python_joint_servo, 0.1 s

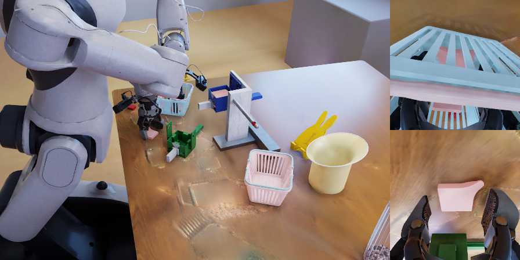R joints -19 -104 -32 -81 -44 -35 61, 164 120 10, 1 0 -100, 51 86 0, 69. L joints -10 -47 63 -108 -48 30 -6, 252 285 17, 0 0 -100, -2 -100 0, 55. Camera 282 -989 822, 3 81 -59, 100 -3 0
right.servo_j([-0.337, -1.820, -0.559, -1.408, -0.769, -0.615, 1.063])
right.gripper.move(0.069)
left.servo_j([-0.179, -0.821, 1.106, -1.892, -0.840, 0.518, -0.109])
left.gripper.move(0.055)

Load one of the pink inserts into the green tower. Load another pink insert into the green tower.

right.servo_j([-0.345, -1.816, -0.554, -1.406, -0.771, -0.617, 1.066])
right.gripper.move(0.070)
left.servo_j([-0.159, -0.829, 1.100, -1.877, -0.841, 0.511, -0.101])
left.gripper.move(0.056)
